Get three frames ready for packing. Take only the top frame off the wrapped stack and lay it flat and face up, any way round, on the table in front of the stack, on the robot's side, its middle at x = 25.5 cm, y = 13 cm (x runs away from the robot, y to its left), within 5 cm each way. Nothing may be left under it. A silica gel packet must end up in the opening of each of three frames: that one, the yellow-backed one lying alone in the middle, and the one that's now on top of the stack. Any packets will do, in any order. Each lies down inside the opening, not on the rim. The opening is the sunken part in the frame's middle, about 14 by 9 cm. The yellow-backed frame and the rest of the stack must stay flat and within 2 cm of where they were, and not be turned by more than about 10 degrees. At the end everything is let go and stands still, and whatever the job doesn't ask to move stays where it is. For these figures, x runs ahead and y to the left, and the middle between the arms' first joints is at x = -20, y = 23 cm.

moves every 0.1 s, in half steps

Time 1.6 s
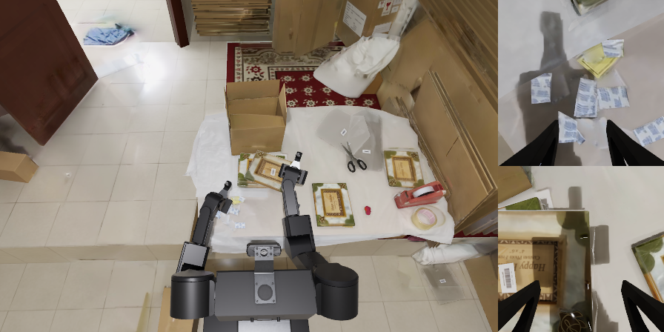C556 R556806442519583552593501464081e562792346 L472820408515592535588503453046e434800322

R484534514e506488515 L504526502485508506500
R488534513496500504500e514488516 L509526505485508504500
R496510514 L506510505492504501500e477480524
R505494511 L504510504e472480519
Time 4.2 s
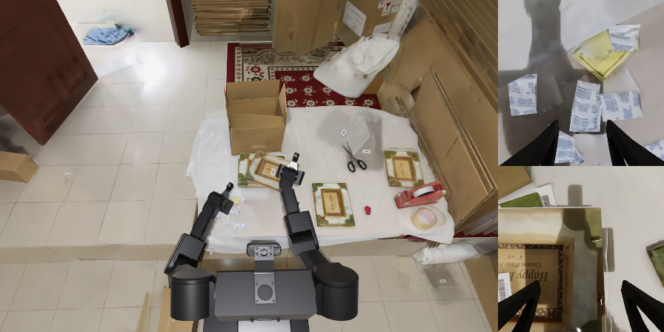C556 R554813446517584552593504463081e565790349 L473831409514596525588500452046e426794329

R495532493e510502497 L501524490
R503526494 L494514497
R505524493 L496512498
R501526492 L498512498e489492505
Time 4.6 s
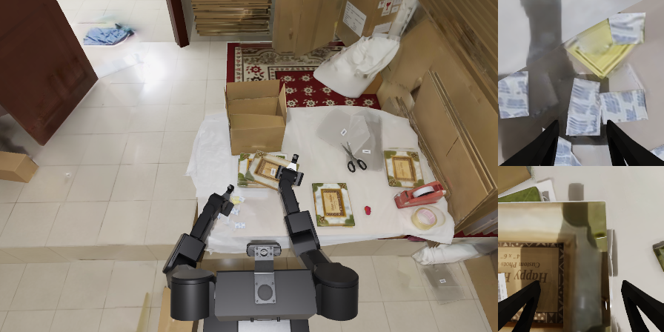C556 R554816446517584552593503463081e566789349 L473834408514596525588500452046e425793329

R499528492 L498516496e487490507
R499530492 L494514499
R499532490e510502497 L498510502
R497526490e510502497 L500508500
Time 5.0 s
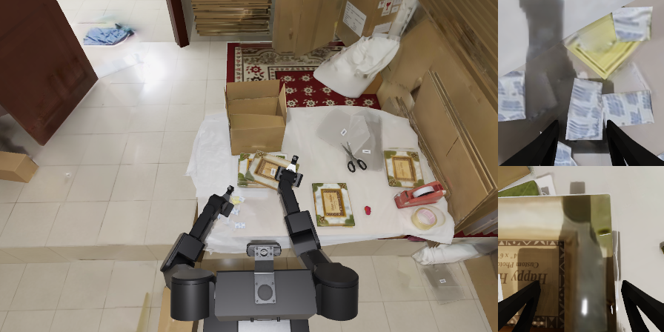C556 R553819446516584552593505463081e567789349 L473836408513596525588501452046e423792330

R505516491 L500508496
R503512492 L500508496
R501510492 L500508496
R501510492 L500508496
R501510494 L500508496
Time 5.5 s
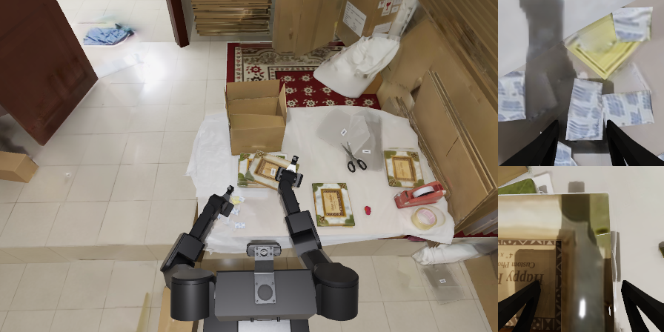C556 R554819446517584551593504463081e568789350 L473836408513596525588501452046e424792330

R501510494 L500508496
R499510492 L500508496
R499512492 L500506498
R498508496 L500504498
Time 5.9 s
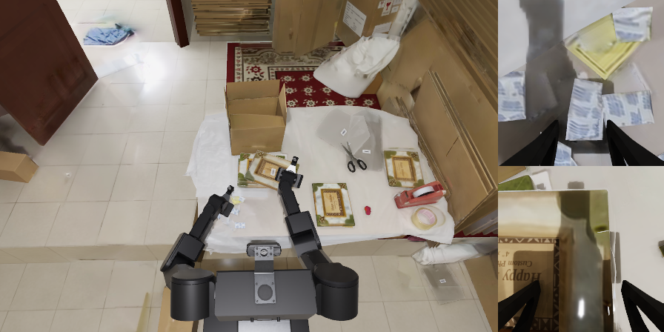C556 R554820445517584551593503463081e568790349 L473836408513596525588501452046e424792330

R498504498 L500504498
R498504498 L500504498
R498504498 L500504500
R498504498 L500504498
R498504498 L500504498
R498504498 L500504498
R498504498 L500504498
R498504498 L500504498
R498504498 L500504500
R500504498 L500504500
R500502498498500500484 L500504498
R500498498498500500484 L500506498
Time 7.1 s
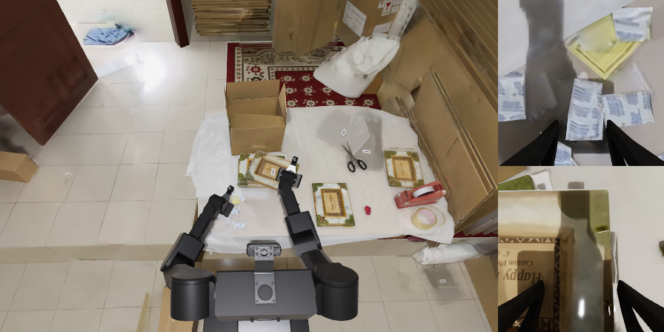C556 R554820445517584551593503464068e568790349 L473836408513596525588501452046e424792330

R500498498500500500460 L500506498498500502476
R502498500500500500460 L500504498498500502476
R498498500500498500460 L500504498498500500487
R500498500500498500460 L502500496500500500494
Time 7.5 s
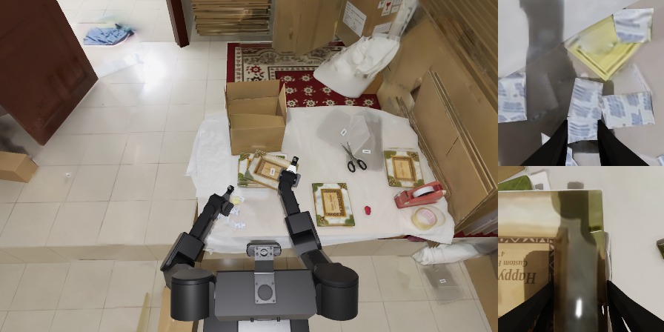C556 R554820445518584551593503463050e568790349 L473836409513596525587501451027e424791330

R500498500500498500460 L500498496500500500495
R500498500500500500460 L502498496500500500495
R500492500 L502492496500500500505
R500486500 L502486496
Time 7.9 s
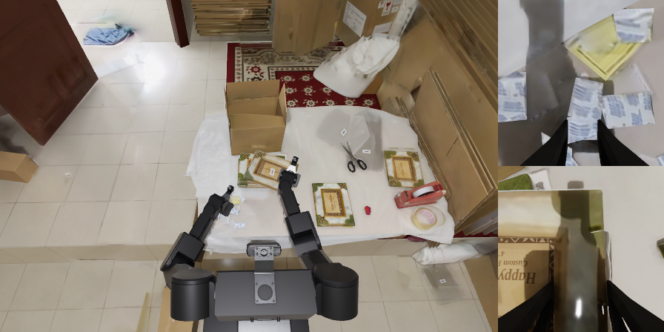C556 R554820445517585551593503463050e568790349 L472835408513596524588501452027e423791330

R500474502 L502468498e483484510
R502466504 L502450500e476478515
R503462508e519486514 L498444504504504502500
R503458512506500499490e520484514 L507442509506502499500
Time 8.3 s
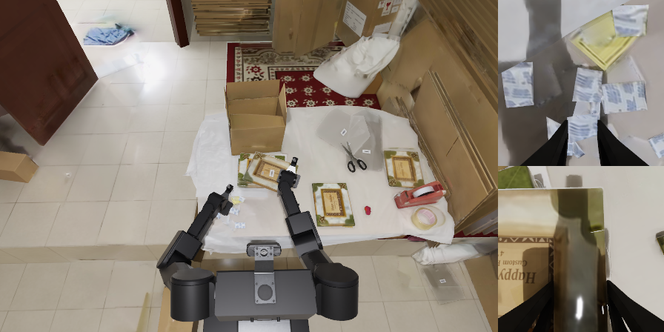C556 R553819442517587547593502463050e569789349 L471831407511597522588500453027e420788332

R506454517508498499490 L509452507506502497500
R504452521510500499490 L506460505506502497500e478474516
R503452523510500499490 L501464506e473468521
R501452522510500501490 L493464507506504505500
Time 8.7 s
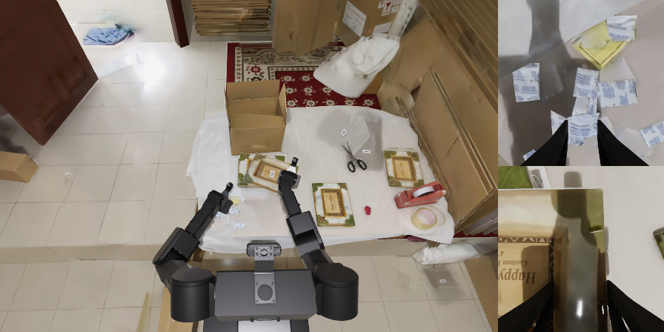C556 R554819441517587546593501463050e570789349 L471826407511597522588501453027e417785334

R503448523512500501490 L507466505
R503446525512500499490 L512468501
R503446525512500499490 L510470501e480472518
R501450524512500499490 L510474503504502496500e480474516
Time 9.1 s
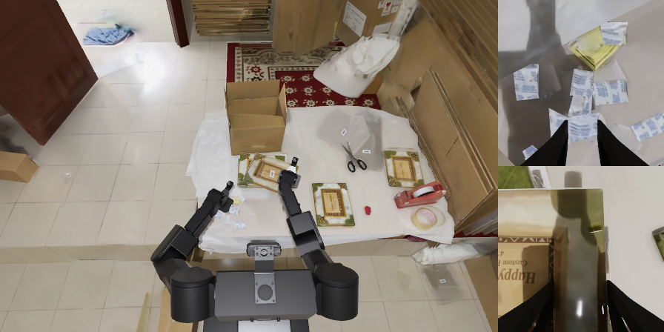C556 R553818441517587546593501464050e571789349 L472824407512597521588499453027e416783336

R503450525512500499490e512482519 L497478506508504503500
R503450525510500499490e512482519 L504484502
R505450527512500499490 L506486501
R503446530514500502490 L504486500
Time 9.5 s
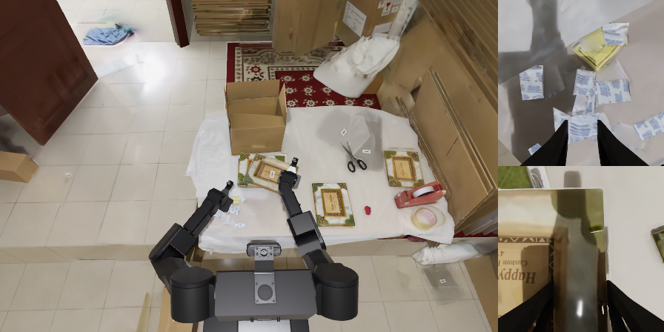C556 R554818441517587546593501464050e572789350 L472823407512597522588500452027e415781337

R501448528512500501490 L504486500
R501452524510502501490 L502490502
R502466518508500501490 L498494502
R503486508 L496496502
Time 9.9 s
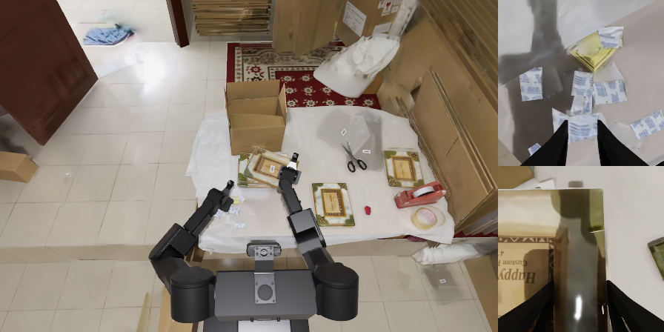C556 R553812445517585550593503464050e572787352 L473822407513596523587500451027e415781337

R504502498 L498496502
R504504498
hold
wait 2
R505504476498496500490 L501478512
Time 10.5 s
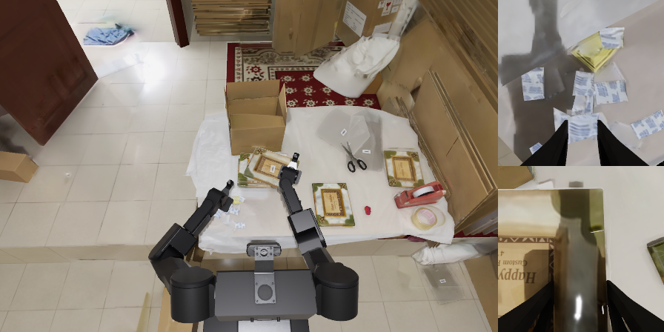C556 R554811444516585550593503464050e573787351 L472821407512596523587501452027e415780338

R511504453496492500490 L499456524
R517506436498490498490 L509436543
R516514427496488496490 L520434551e503442563
R506510430498486498490 L536452552505500494500e509446561
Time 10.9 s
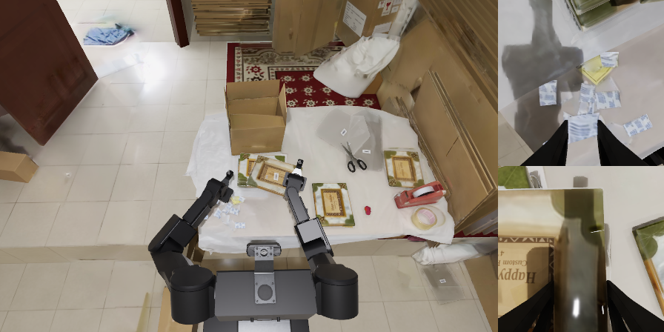C556 R558812433514586548595502469050e580792343 L474809415514596526588500452027e415775344

R504502434500486498490 L536470552510502499500
R506500432498486500490 L543494547509496493500
R508502430498486500490 L563504545509498491500
R508506428498486498490 L569504546511500491500e546488539
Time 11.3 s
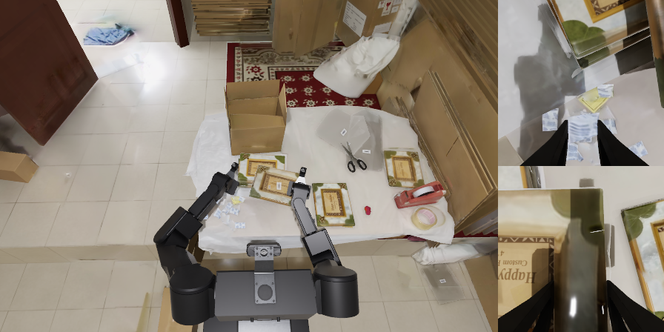C556 R562811421511587549597501477050e588796333 L482807425517592535589501454027e420771351

R506508428496484498490 L563500551513500493500e542480541
R504512428496484500490e550506449 L555504547511500495500
R506514428496486500490e552502450 L563510545509498493500
R508526430494484497490 L566512542509500493500
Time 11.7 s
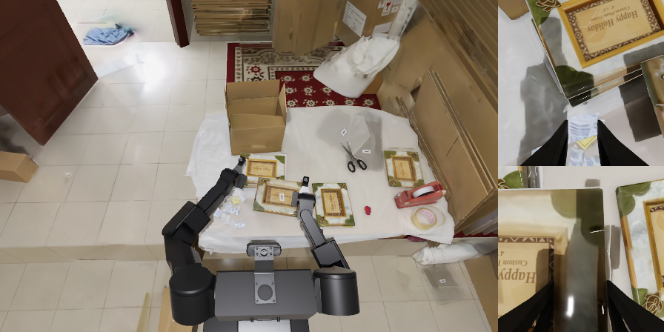C556 R564812409507588548599500486050e597797324 L492806435522587545590500456027e428770357

R504538434494482499490 L563506547509498493500
R500554446496490500490 L559504549511498495500
R503564456 L561506549511498495500
R498570468494498501490e510506467 L563510545509500495500
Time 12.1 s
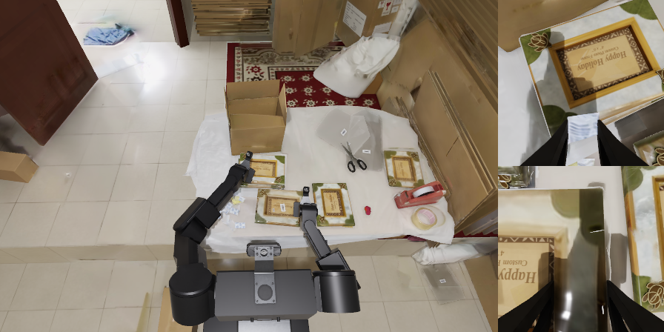C556 R565820401503587549600500492050e602799315 L502806446525581553591500458027e439769362

R497576477492498501490e509502477 L561512545509500495500
R504564484493498495490 L555520547506498497500
R500556482492500499490 L551528548504498498500
R496546481492500499490 L543538545
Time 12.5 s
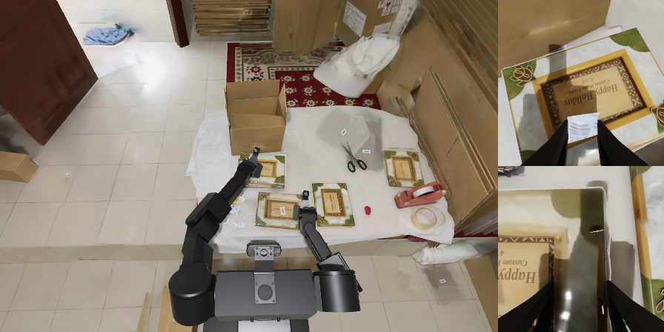C556 R566828400504587549600500492050e603799312 L512809456528576559591499459027e451766366

R494538483492500499490 L535544542
R492532485494498501490 L517532524494500503500
R492532485494498501490 L506518505494498503500
R492534483494500501490e504500496 L504508498
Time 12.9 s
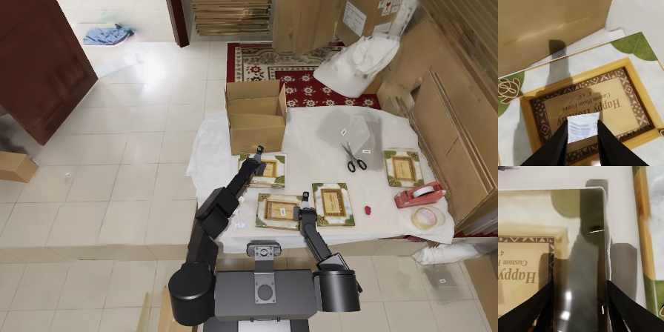C556 R566830400504587549600500492050e603799312 L515813461527576559591500459027e459762369

R492534483494500499490e504498498 L508504497
R494532485492496497490 L506504497
R501528488494498499490 L506504497
R501524488494500499518 L504502498
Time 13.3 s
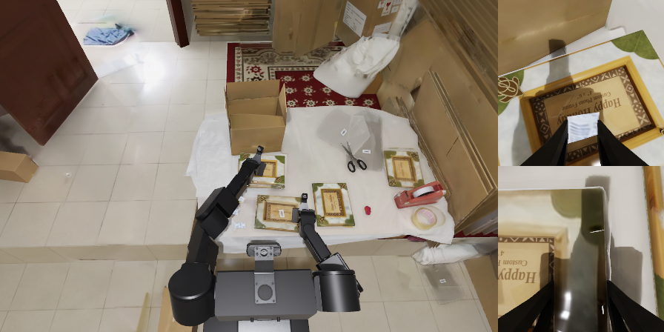C556 R565833400503588548600500493050e603799312 L515813460527577558591500459027e459762369

R499520488494500497518 L504500498
R499518488494500499515 L506498499
R497518488 L506498499
R497518488 L506498499
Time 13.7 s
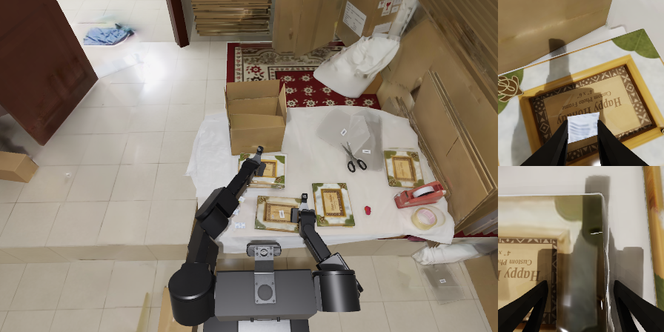C556 R565833400503588548600500493065e603799312 L515814460527577558591500459027e459762369

R497514492 L506498501
R497512492 L504498500
R497494492
R499474492
R498452500
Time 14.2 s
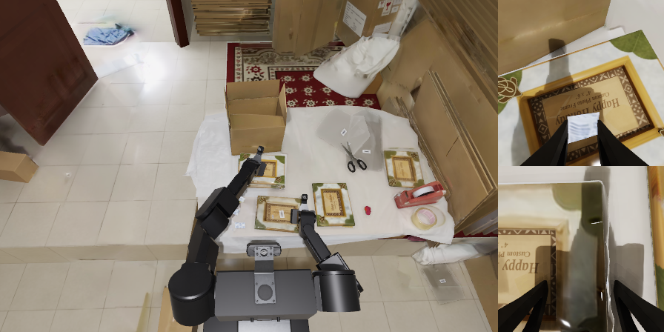C556 R565832397504590543600500492065e603798312 L515813460527577558591500459027e459762370

R499440508506498499500
R500440514508498499500
R500450516508498499500
R500458514508498499500e521480525
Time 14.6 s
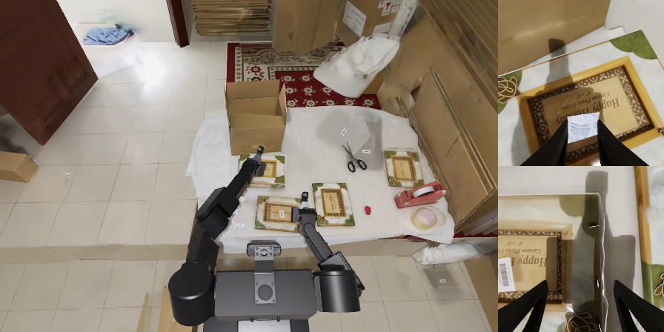C556 R565826397504590544600500492065e605797314 L515813460527577558591500459027e459762370

R501462512e525478527
R502460514506498499500
R498462514506498501500
R495468509 Le497490506
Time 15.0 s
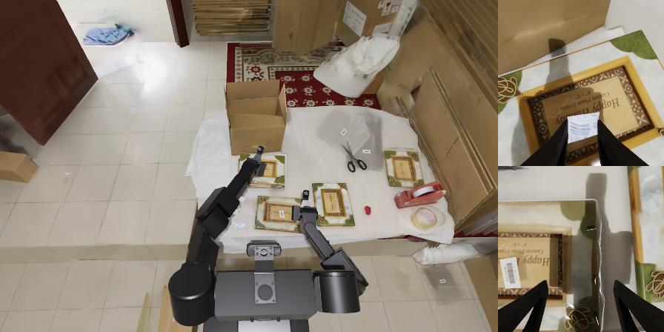C556 R565822397504590544600499492065e607795316 L515813460527577558591500459027e459762370

R499468510 Le497490506
R501464512e523474529 L494496503503502506500
R501468512506500499500e527472529 L491496505
R502474514506498497500 L494498503
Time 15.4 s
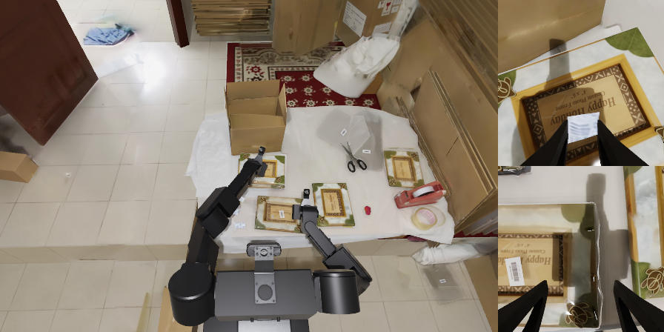C556 R566820397504590544600499492065e610792319 L517814460527577558590500457027e460761370

R497482510 L492498503
R495486507 L494498501
R495486507 L496502500
R495484507
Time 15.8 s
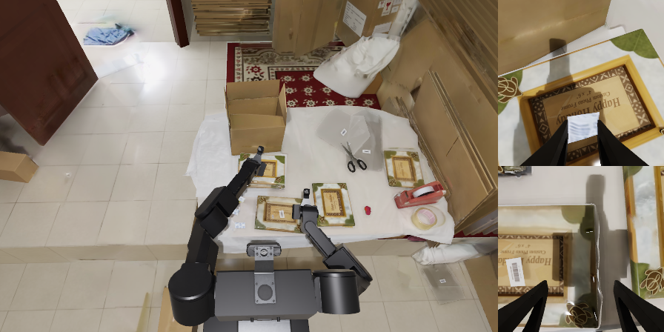C556 R566819397505590544600499492065e611791320 L515814460526577558591500458027e459760370

R497486508 L502502498
R499490506
hold
hold
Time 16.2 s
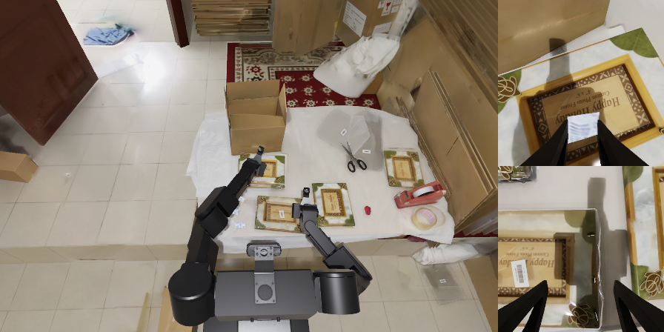C556 R565818398504589546600499493065e611791320 L515814460526577558591500458027e459760370

hold
L495508506
L489518511
L489530509
Re517484512 L496540502
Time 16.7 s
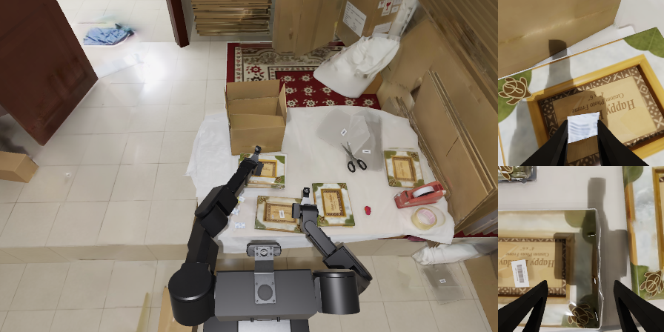C556 R565818398504589546600499493065e611791320 L512816463526576559591501459027e459759371

Re520478516 L513538493
R504498502 L519530490
L515518494498500500517
R494504497 L509512493496500500517
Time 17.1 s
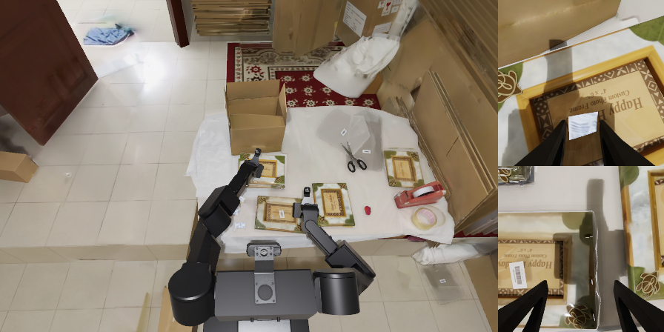C556 R566817399505589546600499492065e613789322 L512821462526577559591501459037e462759371

R496504498 L511506493498502500510
R496504498 L515502496
L515502496
L513502493
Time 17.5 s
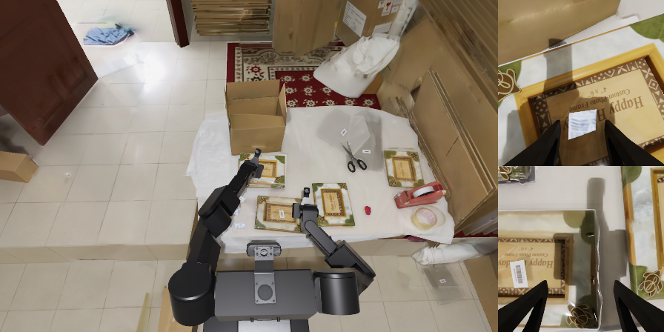C556 R565818398504589546600499492065e613789322 L512821462526577558591500459042e462759371

L513476495
L508450497
Re515482514 L501430494
Re518478516 L475430493
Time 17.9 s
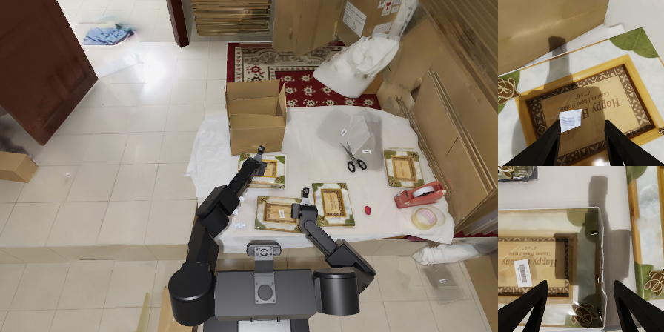C556 R564818398503589545600500492065e613787324 L515812460526578557591501458042e458760370

R487494511499486494500 L450452480
R460498518496478496500 L446474466
R441500523494474497492 L441498453
R433506525492474499492 L441506453
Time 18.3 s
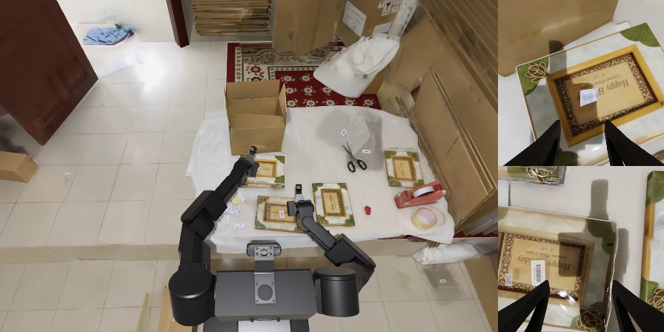C556 R557815402499589545599496510060e613784331 L505807454526578558591501458042e444764366

R431508522490474497491e478472566 L441498455
R433508523490474497495e478466570 L441492457
R440504529495472493493 L439492457
R439508525493476495495 L437496455
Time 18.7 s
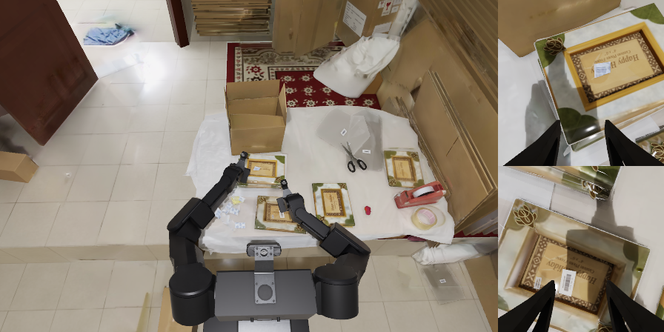C556 R544815407493591540595494531049e608779342 L494807446526577558591501457042e431768359

R433512521489474495493 L437498453
R433508525491474495495e465464562 L437498453
R438506529493476495493e464458564 L437498455
R444506530493474493495 L437498455
